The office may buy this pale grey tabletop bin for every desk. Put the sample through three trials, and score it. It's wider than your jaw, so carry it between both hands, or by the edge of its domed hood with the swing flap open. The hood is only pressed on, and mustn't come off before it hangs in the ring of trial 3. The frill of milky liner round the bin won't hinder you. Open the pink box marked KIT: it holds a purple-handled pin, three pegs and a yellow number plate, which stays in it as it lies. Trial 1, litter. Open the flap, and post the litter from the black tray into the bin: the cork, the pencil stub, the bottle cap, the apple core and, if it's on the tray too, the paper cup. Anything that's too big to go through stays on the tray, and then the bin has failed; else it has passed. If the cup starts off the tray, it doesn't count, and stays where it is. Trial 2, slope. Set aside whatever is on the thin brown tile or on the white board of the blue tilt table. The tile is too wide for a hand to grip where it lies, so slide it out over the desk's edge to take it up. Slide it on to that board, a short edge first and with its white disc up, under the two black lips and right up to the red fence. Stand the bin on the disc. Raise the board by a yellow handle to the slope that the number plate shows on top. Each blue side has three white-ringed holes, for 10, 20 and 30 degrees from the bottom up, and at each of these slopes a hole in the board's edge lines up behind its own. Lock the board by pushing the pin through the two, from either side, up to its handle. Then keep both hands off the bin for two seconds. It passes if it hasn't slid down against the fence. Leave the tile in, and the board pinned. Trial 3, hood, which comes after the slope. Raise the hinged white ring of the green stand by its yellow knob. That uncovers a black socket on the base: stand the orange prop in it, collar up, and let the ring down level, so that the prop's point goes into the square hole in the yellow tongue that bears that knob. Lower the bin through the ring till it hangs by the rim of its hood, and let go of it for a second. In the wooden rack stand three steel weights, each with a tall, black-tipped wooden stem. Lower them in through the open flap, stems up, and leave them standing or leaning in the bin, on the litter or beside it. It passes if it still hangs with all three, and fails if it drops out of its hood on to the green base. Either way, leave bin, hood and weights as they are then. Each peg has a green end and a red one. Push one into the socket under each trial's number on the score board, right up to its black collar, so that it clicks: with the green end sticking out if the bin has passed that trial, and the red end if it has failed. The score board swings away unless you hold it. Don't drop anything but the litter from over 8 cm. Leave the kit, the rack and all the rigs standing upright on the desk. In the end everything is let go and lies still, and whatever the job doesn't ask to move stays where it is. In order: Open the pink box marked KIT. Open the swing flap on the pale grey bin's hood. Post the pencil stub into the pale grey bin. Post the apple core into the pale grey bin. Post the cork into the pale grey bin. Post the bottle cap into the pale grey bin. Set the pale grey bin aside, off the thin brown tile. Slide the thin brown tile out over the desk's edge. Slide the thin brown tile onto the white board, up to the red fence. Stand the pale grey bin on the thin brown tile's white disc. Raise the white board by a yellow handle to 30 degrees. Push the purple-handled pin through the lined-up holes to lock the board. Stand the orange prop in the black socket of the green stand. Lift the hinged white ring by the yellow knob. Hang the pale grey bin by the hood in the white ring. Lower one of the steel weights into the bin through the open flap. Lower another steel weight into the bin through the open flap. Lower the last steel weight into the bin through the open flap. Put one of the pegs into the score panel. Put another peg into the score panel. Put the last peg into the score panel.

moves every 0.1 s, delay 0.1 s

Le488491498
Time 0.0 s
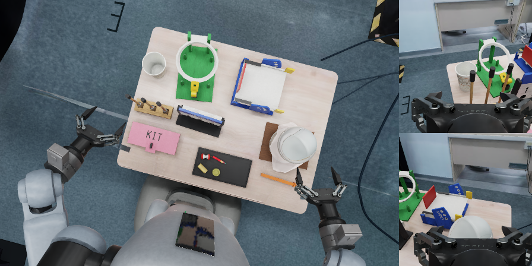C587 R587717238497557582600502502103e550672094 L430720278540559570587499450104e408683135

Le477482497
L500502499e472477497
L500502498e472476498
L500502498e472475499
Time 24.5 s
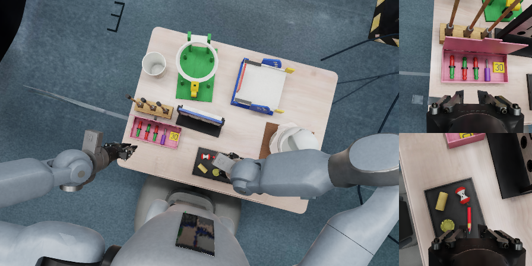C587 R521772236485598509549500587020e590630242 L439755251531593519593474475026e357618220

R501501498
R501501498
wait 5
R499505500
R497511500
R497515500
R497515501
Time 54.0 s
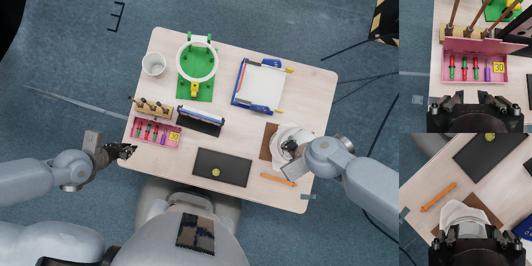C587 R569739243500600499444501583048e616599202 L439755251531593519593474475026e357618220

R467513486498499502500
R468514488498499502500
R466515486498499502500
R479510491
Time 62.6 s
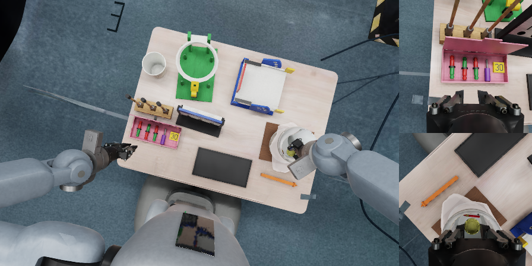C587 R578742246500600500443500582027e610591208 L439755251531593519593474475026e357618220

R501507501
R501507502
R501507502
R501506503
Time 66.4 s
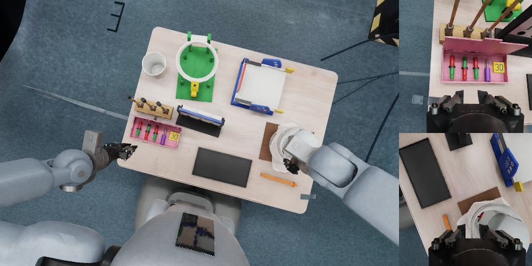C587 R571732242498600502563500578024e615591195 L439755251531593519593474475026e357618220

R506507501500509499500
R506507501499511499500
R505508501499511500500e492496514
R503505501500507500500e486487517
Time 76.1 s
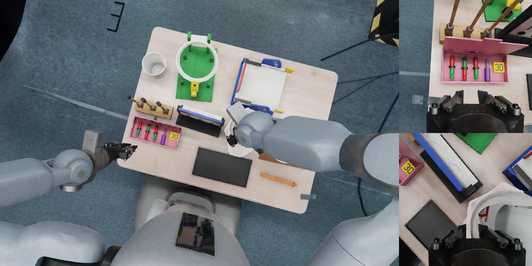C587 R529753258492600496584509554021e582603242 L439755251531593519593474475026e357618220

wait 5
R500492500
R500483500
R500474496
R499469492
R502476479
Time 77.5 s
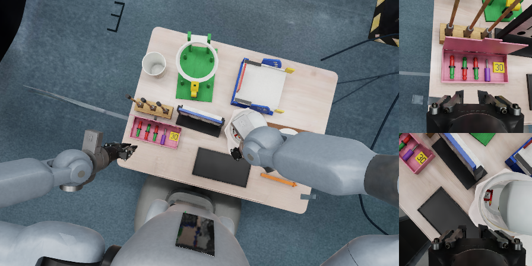C587 R532740247490600500584508554032e590592231 L439755251531593519593474475026e357618220

R520497470506504504537
R520497473507504505518
R524498476510505506507
R525499475509506505500
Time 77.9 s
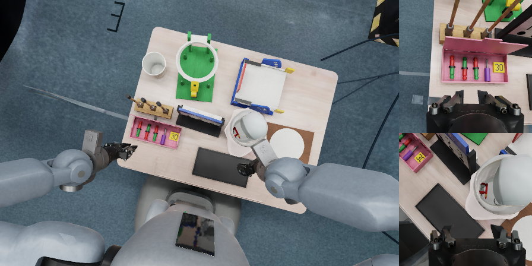C587 R542739237484598514586507550069e603591216 L439755251531593519593474475026e357618220

R524499474509506505500
R526498476510506506500e534506438
R524499476508506506500e527505441
R524502480510507507500
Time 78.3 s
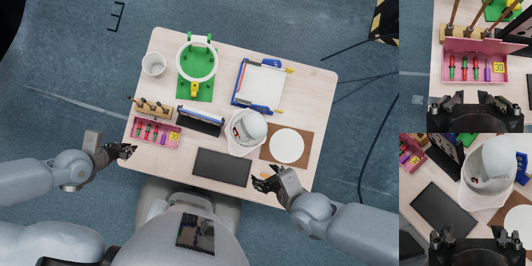C587 R552739228477593529589508545069e615592196 L439755251531593519593474475026e357618220

R529504482513507507500
R522505486507506504500
R521509494507507503500e509513477
R521511500512508505500
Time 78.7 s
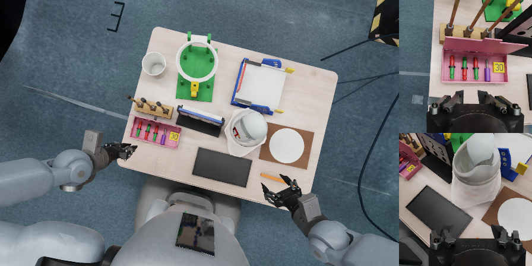C587 R559740224473586542591509540069e620595183 L439755251531593519593474475026e357618220

R525520500508514500500
R522523506504517494500
R511523516503517494500
R507526522503518495500
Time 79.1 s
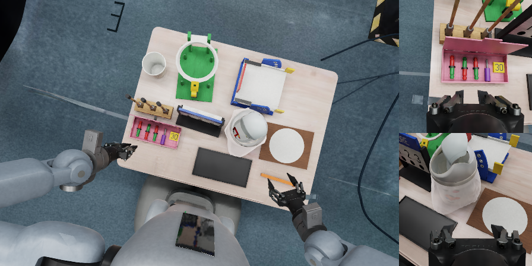C587 R567748226486582556598502520069e624615162 L439755251531593519593474475026e357618220

R506515516503511497500
R510515518503513497500e461581409
R508522525503514495500
R502520524503514498500e456581457
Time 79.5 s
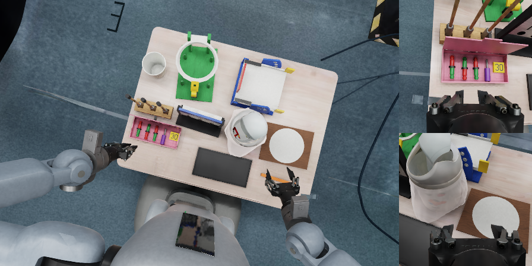C587 R569755232499580560600497506069e619642134 L439755251531593519593474475026e357618220

R503519525503512497500
R505522525503513495500
R501522520502511497500
R501519517501507498500
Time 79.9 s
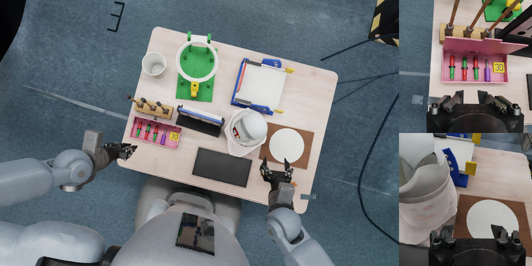C587 R569763242514577562599492488069e602671123 L439755251531593519593474475026e357618220

R503517514500505498500
R502516512500504498500
R502513510500503498500
R501511507500503499500
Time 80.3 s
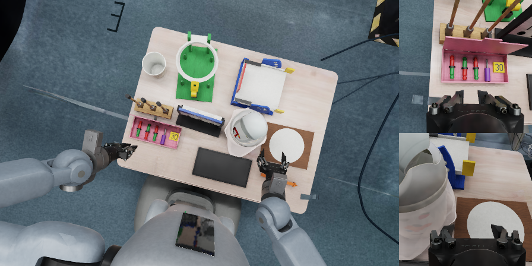C587 R569769248520576562598490481069e595682126 L439755251531593519593474475026e357618220

R501509505e501506509
R501508504e505503510
R502506505
R501506504
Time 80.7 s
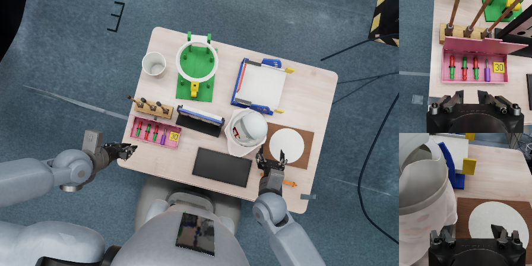C587 R569772250522576562597489479069e594686129 L439755251531593519593474475026e357618220

R500507504
R500507504
R501504502
R501502500
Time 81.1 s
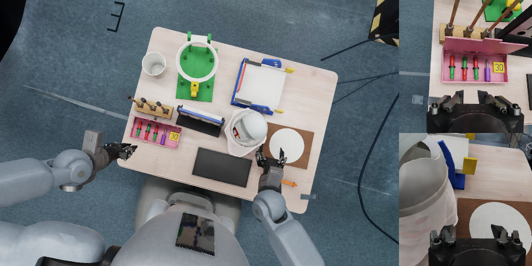C587 R569774252522576562597489479069e593687130 L439755251531593519593474475026e357618220

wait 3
R500508499
R499515499
R498516499
R499514500
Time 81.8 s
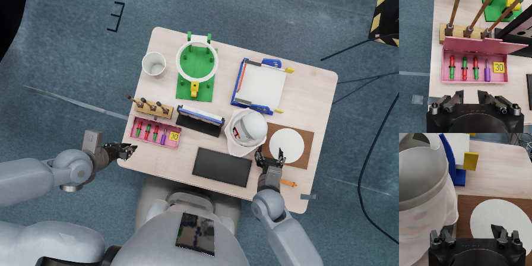C587 R569778251522576561597489479069e592688131 L439755251531593519593474475026e357618220

R500511500
R500510500
R500509500
R500509501
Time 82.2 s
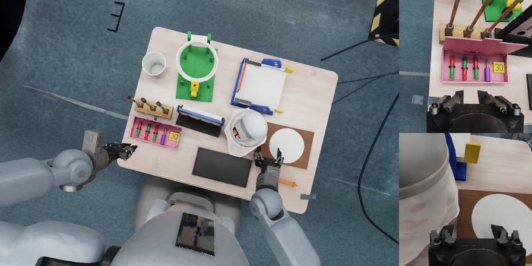C587 R569782251522576561597489479069e591690131 L439755251531593519593474475026e357618220

R500505501
hold
R504501499
R509501499
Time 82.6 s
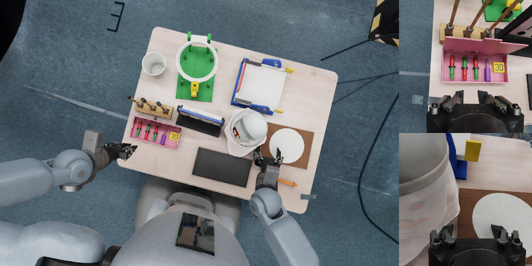C587 R569783252522576562597489479069e591690132 L439755251531593519593474475026e357618220

R515501498
R519501498
R520501498
R522501498
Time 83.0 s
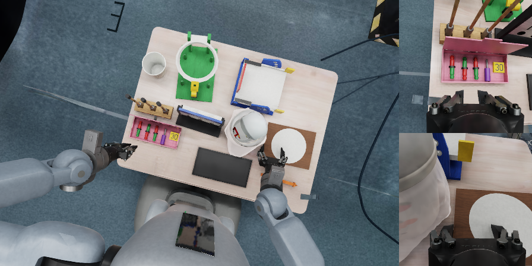C587 R574783252521576562597490479069e594687132 L439755251531593519593474475026e357618220

R523501498
R523501498
R522501498
R522501497
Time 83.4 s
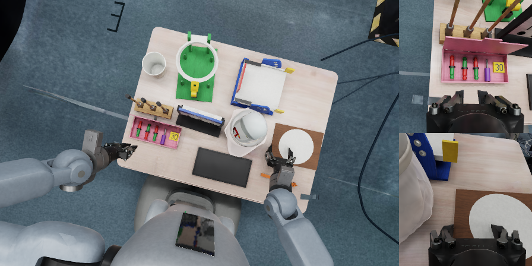C587 R582783251521576562597490479069e597684131 L439755251531593519593474475026e357618220

R515501498
R513501498
R512501498
R515501498
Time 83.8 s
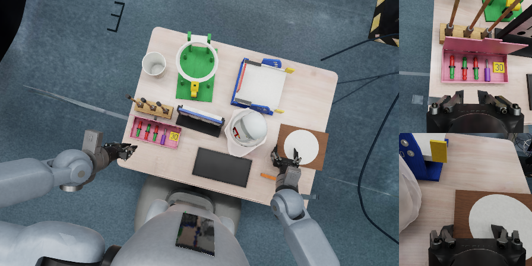C587 R587783251521576562597490479069e599682131 L439755251531593519593474475026e357618220

R511501498
R509501498
R509501498
R511501498e499499497
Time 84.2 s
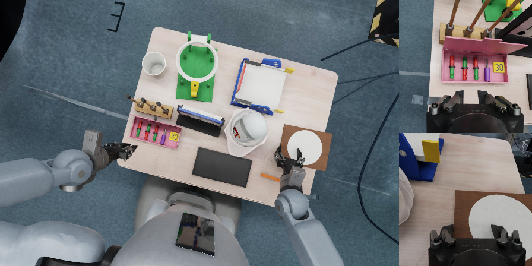C587 R590783251521576562597490479069e600680131 L439755251531593519593474475026e357618220

R510501499e499499497
R509501499
R505501499
R504501499
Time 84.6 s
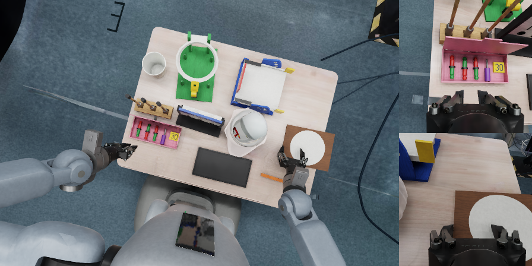C587 R593783251521576562597490479069e600680131 L439755251531593519593474475026e357618220

R503501499
R503501499
R503501499
R503501499
R503501499
R502501499
R502501499
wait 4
R500492499
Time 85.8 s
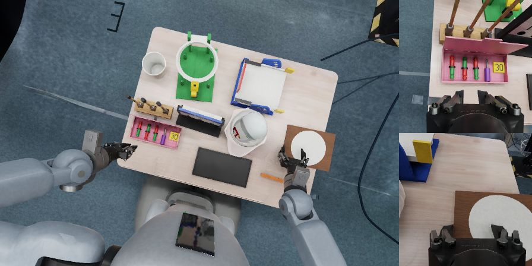C587 R593783251522576562597490479070e601679131 L439755251531593519593474475026e357618220

R500483499
R500477498503502504466
R500475497507504507466
R504481491510507510476
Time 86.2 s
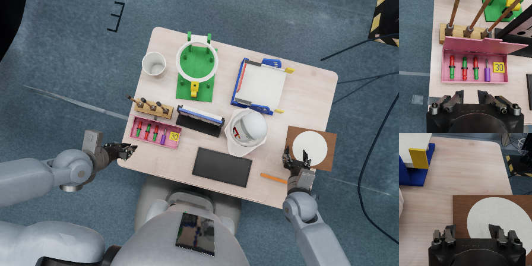C587 R596777249521575563596494474042e603674127 L439755251531593519593474475026e357618220

R504486488512508513493
R508489484511508513500
R511491482511508513500
R511491483511509514500e489487477
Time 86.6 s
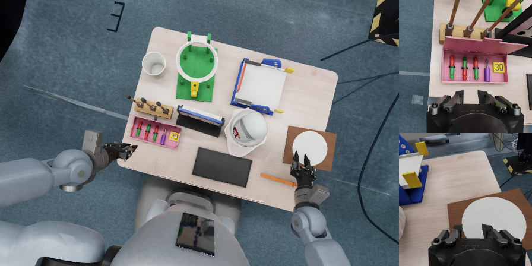C587 R598772244516568572592515465036e603667121 L439755251531593519593474475026e357618220

R512493481510509514500e485490477
R512493482511509514500
R513494482511508513500
R513495481510508514500
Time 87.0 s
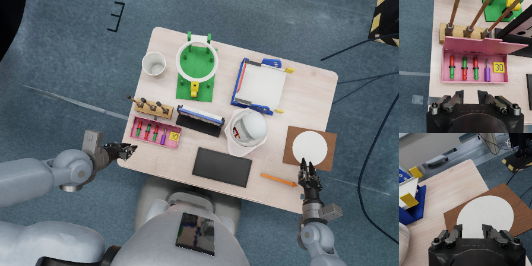C587 R603769236511558581580543458036e597662112 L439755251531593519593474475026e357618220

R514496481510508514500
R515497481511507514500
R515499480511507514500
R517502479510507514500
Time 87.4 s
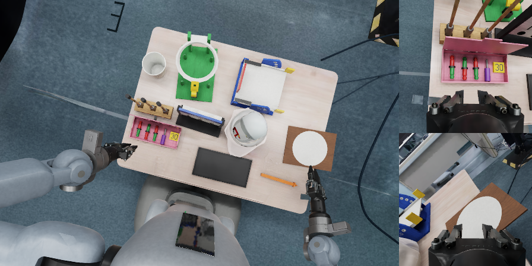C587 R609768229508547588564565459036e592663107 L439755251531593519593474475026e357618220

R516503479510507515500
R518505481511506515500
R518507482511506514500e483523502
R520512484510505514500e485528507
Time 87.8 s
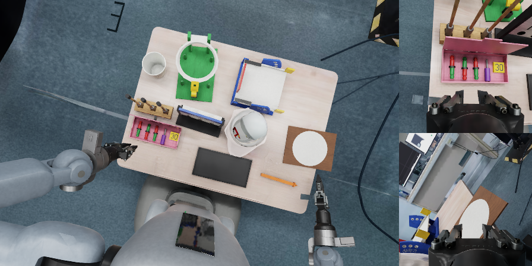C587 R614769222507536593546582465036e587668106 L439755251531593519593474475026e357618220

R520514486511505515500
R522516493511504515500
R519520496510503514500
R513514500506502508500
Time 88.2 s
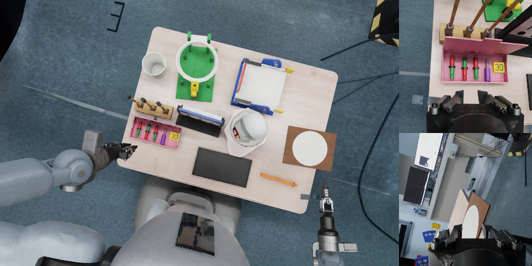C587 R622774217505522597525594477036e583680112 L439755251531593519593474475026e357618220

R510512504504502507500
R506510508506501509500
R507509510506500508500
R506509506504500506500
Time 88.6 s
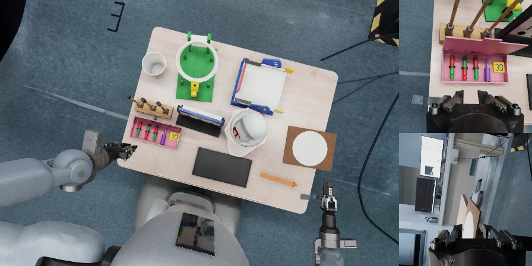C587 R627779219505514599511598486036e583690123 L439755251531593519593474475026e357618220

R504506506504500505500
R500505508503500504500
R499504509503499504500
R499502508503499504500
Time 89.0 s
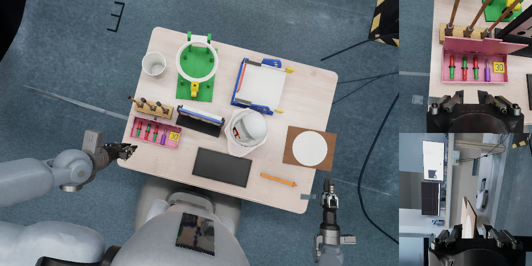C587 R629781221504510599505599490036e583695131 L439755251531593519593474475026e357618220

R500503508503500504500
R498502508503499504500
R497502506
R498501503
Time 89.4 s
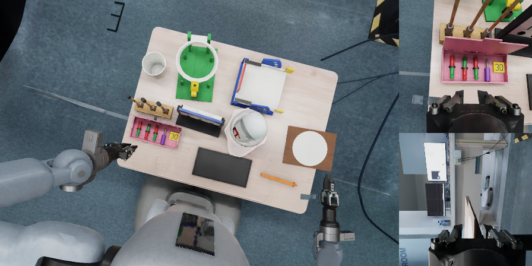C587 R630781223504507600500600493036e584697136 L439755251531593519593474475026e357618220

R496500502
R496499503
R496499504
R496499503
R496499503
R496499503
R496499503
R496499503
R496499504
R496499503
R496499503
R497500511
R497501519
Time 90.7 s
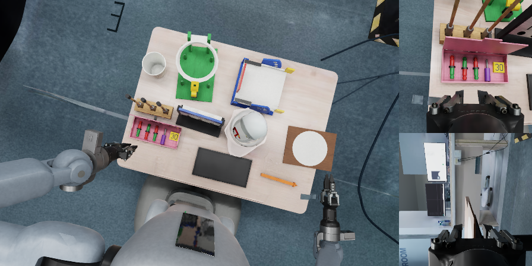C587 R630782223503507600500600493036e584698137 L439755251531593519593474475026e357618220

R498500525
R498500526
R498499524
R497499521
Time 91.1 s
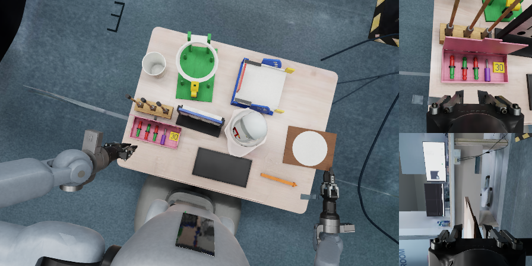C587 R630783232503507600500600493036e584699141 L439755251531593519593474475026e357618220

R497499513
R498499512
R498500512
R498500513
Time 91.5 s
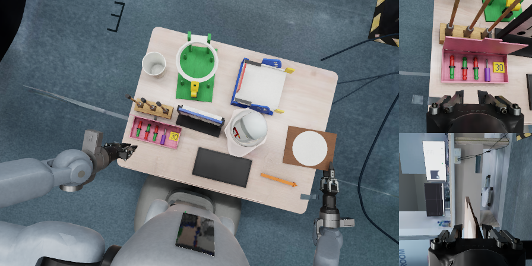C587 R630782237503507600500600493036e584700143 L439755251531593519593474475026e357618220

R498501508
R498501507
R497501508
R497500509
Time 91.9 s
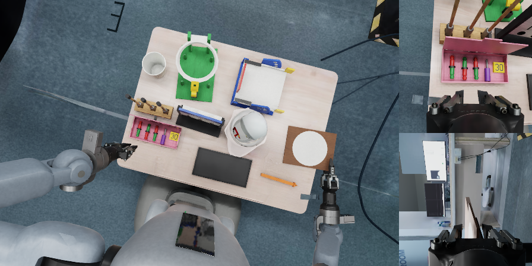C587 R630783239503507600500600493036e584701145 L439755251531593519593474475026e357618220

R497500510e504499502
R498499508
R498499505500499499464
R499499502500500499464
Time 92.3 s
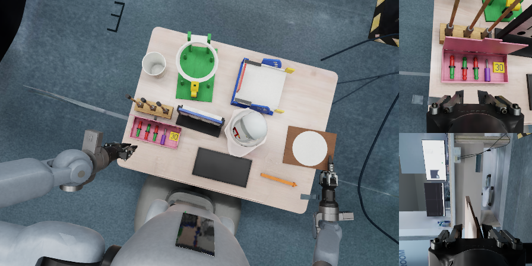C587 R629783242503507600499600493030e585701146 L439755251531593519593474475026e357618220

R498500502500500500476
R498500502500500500495
R498502501
R498502501
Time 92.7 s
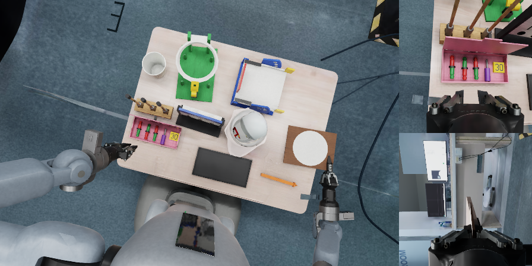C587 R630782242504506600499600494004e585701145 L439755251531593519593474475026e357618220

R498502500
R499502500
R498502501
R498502501
R498502500
R498502500
R498502500
R498502500
R498502500
R499502500
R499502500
R499502500
R499502500
R499502500
R499494500501500500497
R499486500503500500497
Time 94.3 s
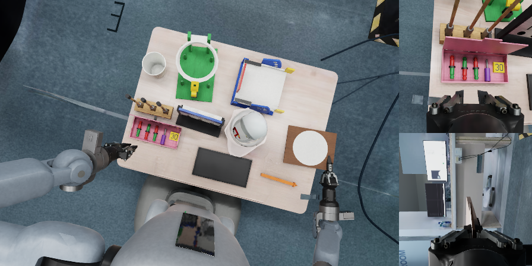C587 R629782242504506600500600494004e585700144 L439755251531593519593474475026e357618220

R499477502505500500497
R502469505507500500497
R504468518504500500497
R505472529500501500497
